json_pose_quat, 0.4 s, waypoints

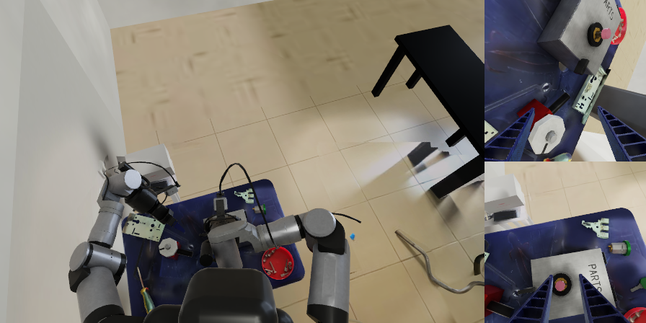R 394 19 206, 61 9 -78, 14 -99 -1, 35. L 374 195 143, -27 -59 -76, -46 -62 64, 83. Camera 73 -40 1272, 46 0 -89, 1 -100 1
{"right": {"position": [0.394, 0.019, 0.206], "rotation": [0.026, -0.942, -0.065, -0.327], "gripper": 0.035}, "left": {"position": [0.374, 0.195, 0.143], "rotation": [0.342, 0.898, -0.273, -0.045], "gripper": 0.083}}

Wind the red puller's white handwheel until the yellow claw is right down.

{"right": {"position": [0.366, 0.039, 0.194], "rotation": [0.033, -0.879, -0.282, -0.384], "gripper": 0.036}, "left": {"position": [0.346, 0.209, 0.132], "rotation": [0.194, 0.875, -0.443, -0.029], "gripper": 0.084}}
